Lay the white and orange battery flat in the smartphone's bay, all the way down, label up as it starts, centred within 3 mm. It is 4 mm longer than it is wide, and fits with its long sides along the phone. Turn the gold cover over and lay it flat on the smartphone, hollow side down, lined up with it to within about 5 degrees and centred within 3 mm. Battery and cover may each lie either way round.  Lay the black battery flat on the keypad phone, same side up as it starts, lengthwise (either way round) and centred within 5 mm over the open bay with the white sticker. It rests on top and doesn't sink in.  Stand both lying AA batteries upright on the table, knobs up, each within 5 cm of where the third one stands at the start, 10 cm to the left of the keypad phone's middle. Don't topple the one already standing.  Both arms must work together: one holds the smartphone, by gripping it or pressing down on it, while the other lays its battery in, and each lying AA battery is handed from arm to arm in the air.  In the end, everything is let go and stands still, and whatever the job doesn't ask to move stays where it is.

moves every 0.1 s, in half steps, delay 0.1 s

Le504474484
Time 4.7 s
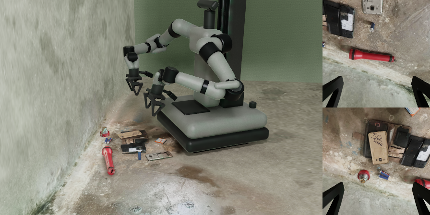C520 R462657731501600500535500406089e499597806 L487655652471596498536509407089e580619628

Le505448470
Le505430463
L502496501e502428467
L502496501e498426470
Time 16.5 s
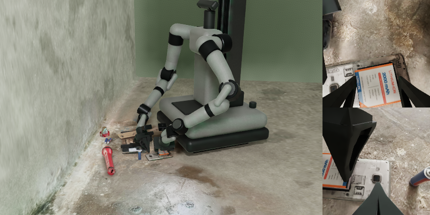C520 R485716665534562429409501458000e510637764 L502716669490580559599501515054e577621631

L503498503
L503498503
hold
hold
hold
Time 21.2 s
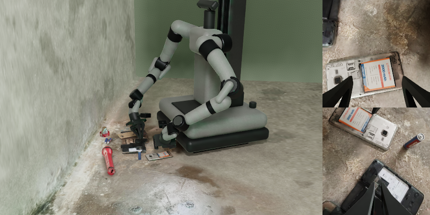C520 R473706687530580448432480430009e501624780 L503711667490580559599500517064e579617628

R488492538510470525511
R484490539509470527507
R486488539509470527511
R486490538507470526508
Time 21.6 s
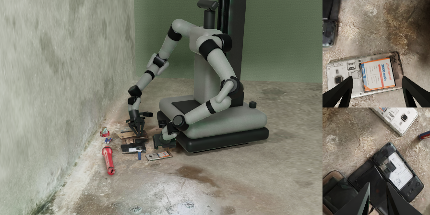C520 R471706695524588459451475417022e498620783 L503710666490580559599500517064e579617628

R484490537507472526511
R484490537507472526507
R485488535507472526511
R485488535509472527508
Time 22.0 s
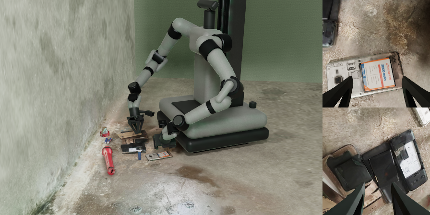C520 R468706703515594469473473408036e496615786 L503710666490580559599500517064e579617628

R485488535510472525511
R487488536508470524507
R484488537507470526511
R484490537507472526508
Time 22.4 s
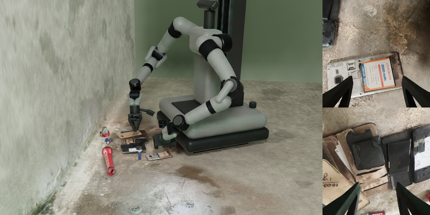C520 R464705710502597477496477403049e496610789 L503710666490580559599500517064e579617628

R487490536508472524511
R487490536508472524507
R487490536508472524511
R487490536508472524508
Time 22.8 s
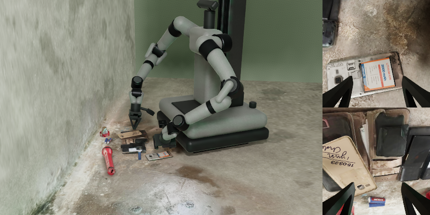C520 R460705718489598482518484403062e496606793 L503710666490580559599500517064e579617628

R489490536510472525511
R489490536510472525507
R488500532507476522509
R490510526506480519506
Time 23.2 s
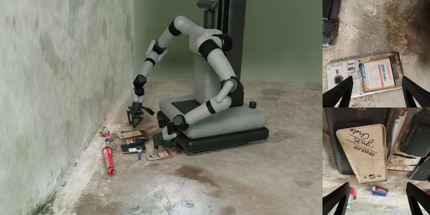C520 R458704726475596485538496408074e496602796 L503710666490580559599500517064e579617628

R495518513503488510500
R505522504
R508524503e507520498
R509518493e507520498
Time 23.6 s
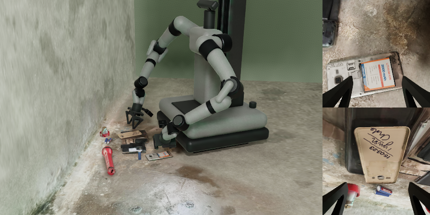C520 R456708729469594486545501410079e497603797 L503710666490580559599500517064e579617628

R507516492
R504514495
R501512498
R501512496
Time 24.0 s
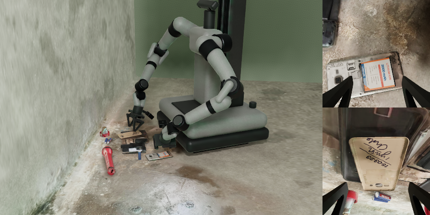C520 R457711729470594485545500411079e498606796 L503710666490580559599500517064e579617628

R502506494
R502502494
R499498496
R499498496
